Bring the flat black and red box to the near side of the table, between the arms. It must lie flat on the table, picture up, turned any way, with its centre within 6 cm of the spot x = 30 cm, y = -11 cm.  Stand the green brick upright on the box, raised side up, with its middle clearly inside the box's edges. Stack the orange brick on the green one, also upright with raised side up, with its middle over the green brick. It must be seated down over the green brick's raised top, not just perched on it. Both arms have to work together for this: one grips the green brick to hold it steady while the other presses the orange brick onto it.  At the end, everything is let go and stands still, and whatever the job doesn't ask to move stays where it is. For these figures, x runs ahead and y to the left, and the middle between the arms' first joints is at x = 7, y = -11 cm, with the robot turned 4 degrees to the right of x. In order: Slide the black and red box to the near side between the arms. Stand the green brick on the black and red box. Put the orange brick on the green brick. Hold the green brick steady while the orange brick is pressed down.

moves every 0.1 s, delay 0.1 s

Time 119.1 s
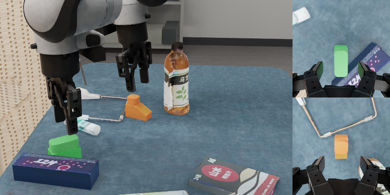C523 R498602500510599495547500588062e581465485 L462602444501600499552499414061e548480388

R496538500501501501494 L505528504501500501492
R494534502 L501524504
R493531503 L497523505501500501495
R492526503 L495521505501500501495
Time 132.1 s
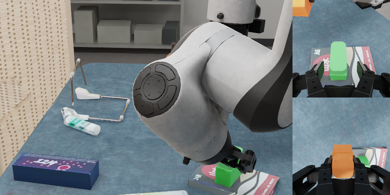C523 R541589446494600493584501445029e634458481 L542608418542567561583499444058e571461369

R502513459 L492515496509500495500
R502513461 L493518496507500497500
R501513465 L495520497504500498500
R501512468 L496520498
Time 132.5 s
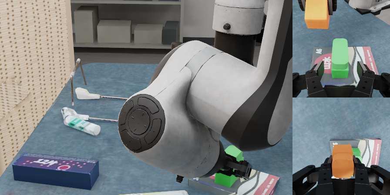C523 R543591435495600493584501445029e629457478 L541609417546559567583499444058e564464370

R500510476 L497517499
R500509478 L496514499
R500509481 L496512499
R500508482 L496510500
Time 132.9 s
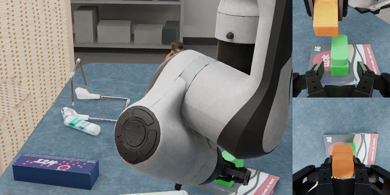C523 R543594429495600493584500445029e624457476 L541612417547558566582498443058e560466371

R501507483 L497510499
R501507484 L497510499
R500507484 L498509499
R500507484 L498508499
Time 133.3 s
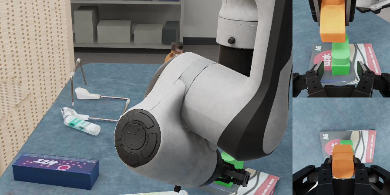C523 R544595426495600493584500445029e622457475 L540612417546558567583499444058e559467371

R500507486 L498505500
R500506489
R500505491
R499504493 L500497501
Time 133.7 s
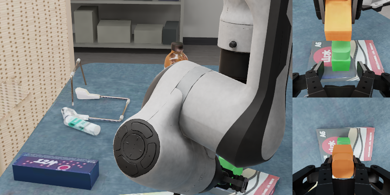C523 R544596424495600493584500445029e620457474 L539615416546557568583499444058e557468372

R499503494 L501497501
R499503494 L502497501
R499503494 L502497500
R500503495 L502497500
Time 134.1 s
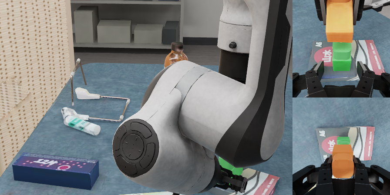C523 R544596424495600492583500445029e619457474 L539615416546557568583500444058e557469372

R500502497 L501497500
L501497500
L501497500
L501497500
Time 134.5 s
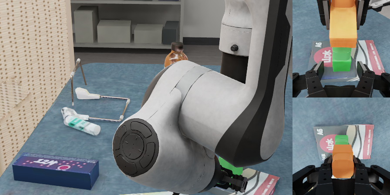C523 R544597422495600492583500444029e618457473 L539615417546557568583500444058e557469372

L501497499
L501497499
L501498499
L502499499
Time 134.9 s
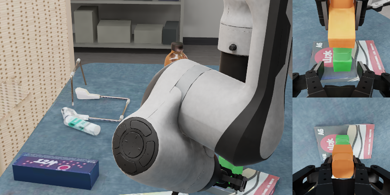C523 R544597423495599491583500444029e618457473 L539614417546557568583500444058e557468372

L502499499
hold
hold
hold
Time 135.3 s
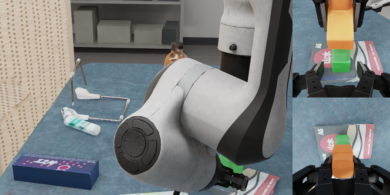C523 R544597422495599491583500444029e618457473 L540614416546557568583500444058e558468372

hold
hold
L500501500500500500460
L500501500500500500460
L500501500500500500460
